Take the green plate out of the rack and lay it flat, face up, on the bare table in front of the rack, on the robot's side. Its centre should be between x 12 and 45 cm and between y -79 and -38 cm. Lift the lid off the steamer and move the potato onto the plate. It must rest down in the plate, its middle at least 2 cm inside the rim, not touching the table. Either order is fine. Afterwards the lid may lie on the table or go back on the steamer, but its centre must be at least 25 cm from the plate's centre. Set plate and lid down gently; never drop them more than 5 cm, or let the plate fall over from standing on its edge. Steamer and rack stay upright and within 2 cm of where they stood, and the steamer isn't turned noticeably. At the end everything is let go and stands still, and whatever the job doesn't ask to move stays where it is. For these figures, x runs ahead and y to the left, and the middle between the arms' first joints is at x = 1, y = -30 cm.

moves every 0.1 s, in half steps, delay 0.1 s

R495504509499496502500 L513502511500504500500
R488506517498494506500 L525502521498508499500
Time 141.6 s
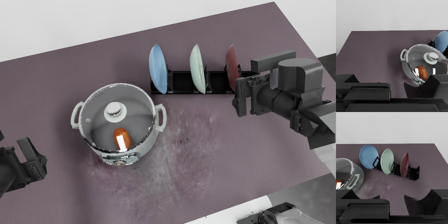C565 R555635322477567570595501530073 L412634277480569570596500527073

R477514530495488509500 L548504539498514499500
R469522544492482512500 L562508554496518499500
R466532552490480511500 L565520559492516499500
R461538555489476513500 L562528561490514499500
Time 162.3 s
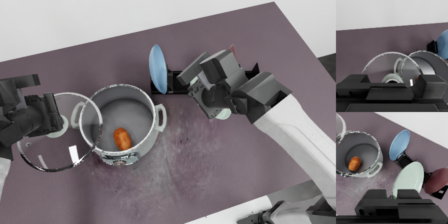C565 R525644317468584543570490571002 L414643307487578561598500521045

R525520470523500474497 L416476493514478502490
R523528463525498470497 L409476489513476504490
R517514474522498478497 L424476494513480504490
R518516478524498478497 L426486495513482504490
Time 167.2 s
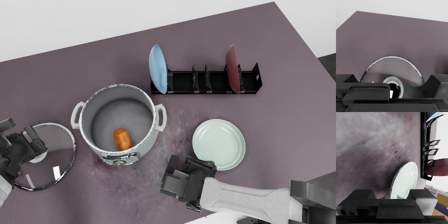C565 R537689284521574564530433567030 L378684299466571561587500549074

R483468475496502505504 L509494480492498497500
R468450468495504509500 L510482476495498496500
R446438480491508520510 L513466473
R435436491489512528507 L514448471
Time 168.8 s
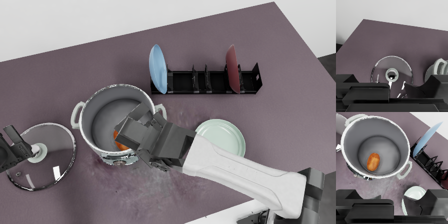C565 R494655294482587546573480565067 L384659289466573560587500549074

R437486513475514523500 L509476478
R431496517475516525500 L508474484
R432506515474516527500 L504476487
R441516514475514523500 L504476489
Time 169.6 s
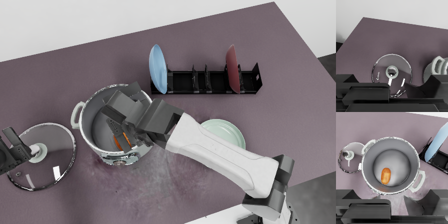C565 R476652298466587535582509556071 L385657287467574559587500549074

R451510520491508520500 L499498497
R460508520492508516500 L499504497
R461508521493508515500 L498506499
R462510519493506515500 L498506499
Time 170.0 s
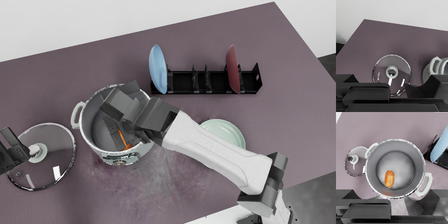C565 R472653299462586533583516554071 L385655286467573560587500549074

R464512520493506515500 L497504501
R465512518494506513500 L497504501
R470512520494506511500 L497504501
R473512517497504509500 L497504501
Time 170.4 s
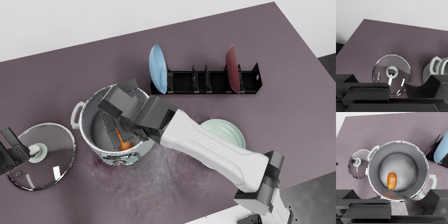C565 R469653300459585533583521552071 L385655286467573559587500549074

R480510515497504508500 L497504501
R483510513498504506500 L497504501
R485512512496504505500 L499504502
R487512513496502505500 L500506500
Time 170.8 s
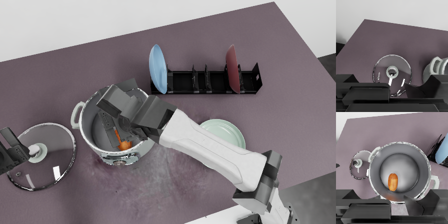C565 R468653301457584533583522551071 L385655286466573559587500549074

R488512511 L500506500
R491510510 L500506500
R495504503 L500506500
L500506500
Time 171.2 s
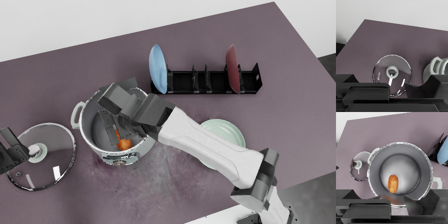C565 R467655302457584532583524550071 L385655286466573559587500549074

R498496499 L500506500
R498496499 L500506500
R500496500 L500506500
R500496500 L500504500
R500496500
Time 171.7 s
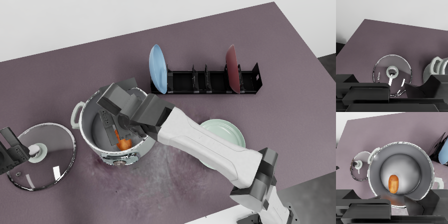C565 R466655302456584532583525550071 L385655286466573559587500549074

hold
hold
hold
hold
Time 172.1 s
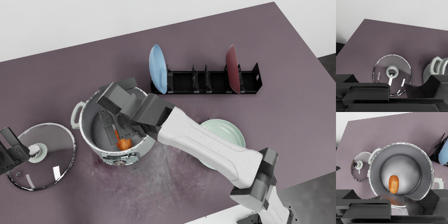C565 R466654302456584532583525550071 L385655286466573559587500550074

R497512501499500496500
R494524504
R487552508497498491500
R484582511494498485500
R484574510496498488500
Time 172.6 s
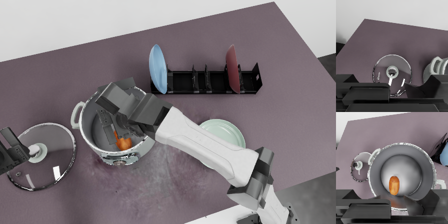C565 R464657303456584532583525550071 L385655286466573559587500550074

R484578510496498488500
R484566511497498491500
R479560512499498491500
R486544510500498494500
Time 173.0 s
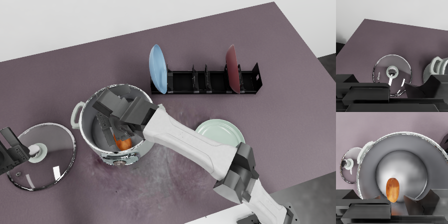C565 R461669305461588529585521549071 L385655286466573559587500550074

R492540506500498494500
R494532504500498494500
R492532506500498494500
R494536504498498493500
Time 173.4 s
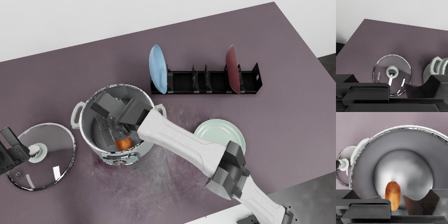C565 R459674306462588528585521549071 L385655286466573559587500550074

R502536501497498491500
R507534498497498489500
R509526497497498491500
R512526496497498489500
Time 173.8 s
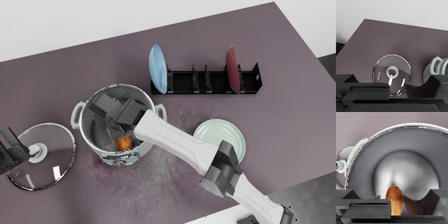C565 R456678308462588528585521549071 L385655286466573559587500550074

R512528496497498489500
R510532495497498489500
R515530494496498488500
R515524492497498489500
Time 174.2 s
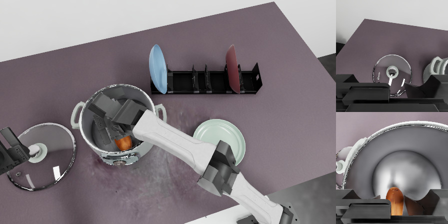C565 R456679308463588528585520549071 L385655286466573559587500550074

R515518492497498491500
R517514493497498491500
R515514492497498491500
R515514492497498491500
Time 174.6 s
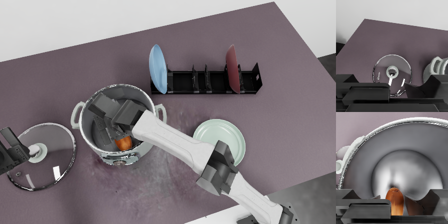C565 R456680308463589527585520549071 L385655286466573559587500550074

R515514494499498491500
R512514496498498493500
R508510496
R506510496
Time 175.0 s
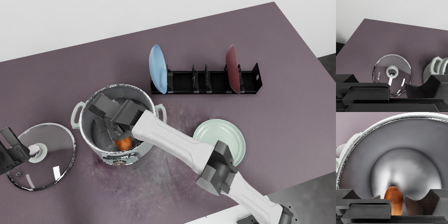C565 R457681308465590526585519549071 L385655286466573559587500550074

R503508497
R503508499
R503508499
R501506498
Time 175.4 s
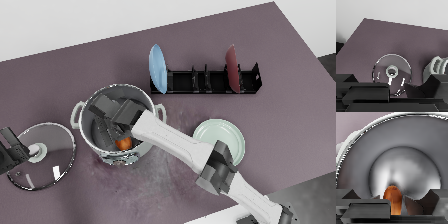C565 R457681307466590526585518549071 L385655286466573559587500550074

hold
hold
R500502500500500500460
R500502500500500500460
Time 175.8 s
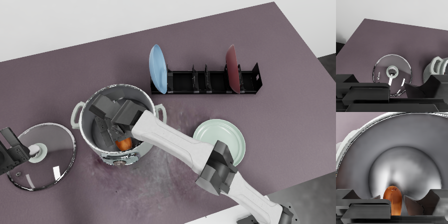C565 R458682307466591526585518549064 L385655286466573559587500550074

R500500500502500501460
R500498500500500500460
R499500502500500500460
R499500502500500500460
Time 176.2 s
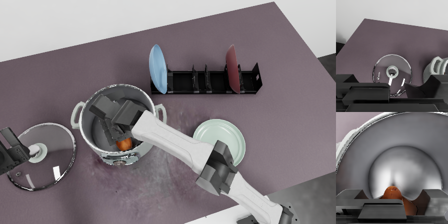C565 R458682307466591525585518550051 L385655286466573559587500550074

R499486502503500503490
R499474504504500506490
R497442508508500513490
R496410511511500518490
R495374515515500526490
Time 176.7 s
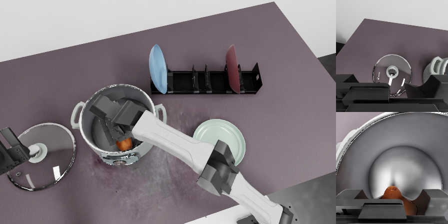C565 R458682307466590526585518550051 L385655286466573559587500550074

R491338520518500533490
R491340520518500533490
R492352518517500531490
R491342520520502534490
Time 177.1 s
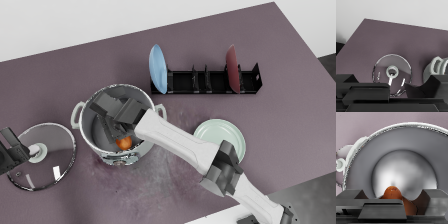C565 R458676308463588528584520550051 L385655286466573559587500550074

R489332522522502537490
R489344520520502536490
R489358520518500533490
R489358520518500533490
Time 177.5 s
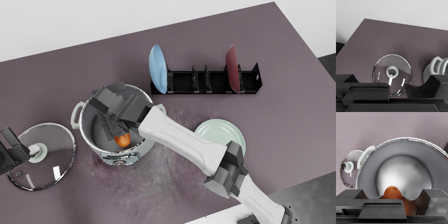C565 R458669309459586530583522551051 L385655286466573559587500550074

R487358519518500533490
R486368516517500531490
R485370514517500531490
R487380513514500528490
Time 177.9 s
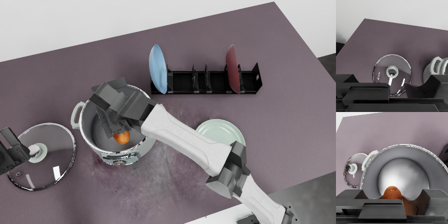C565 R457665310456584532583523551051 L385655286466573559587500550074

R492392510513500525490
R492394510513500525490
R493408508511500523490
R493410508511500523490
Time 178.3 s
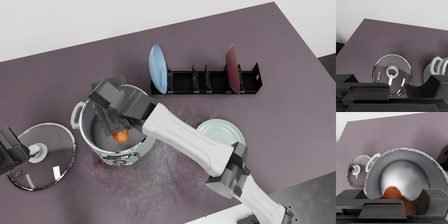C565 R457662310454582533582525552051 L385655286466573559587500550074

R491416508510500520490
R490438505509500518490
R490470505505500510490
R496504501
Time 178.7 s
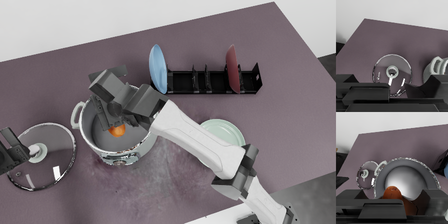C565 R456649311446575538579530553051 L385655286466573559587500550074

R498530499496500494490
R500536500494500492490
R500536500494500492490
R500534500496502492490
R500534500496502492490
